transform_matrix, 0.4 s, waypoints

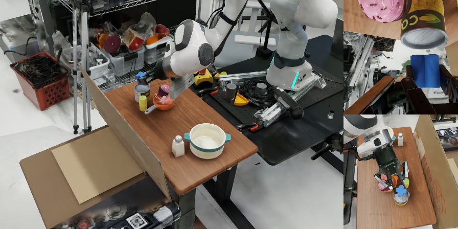R 593 -176 111, 32 -73 -61, 91 42 -3, 36. Camera 1020 811 854, -37 -66 -66, -88 48 1
matrix: -0.281 0.905 0.319 0.593 0.538 0.424 -0.729 -0.176 -0.795 -0.033 -0.606 0.111; gripper: 0.036

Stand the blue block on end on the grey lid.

matrix: -0.266 0.904 0.334 0.598 0.559 0.427 -0.711 -0.183 -0.786 -0.002 -0.619 0.105; gripper: 0.000
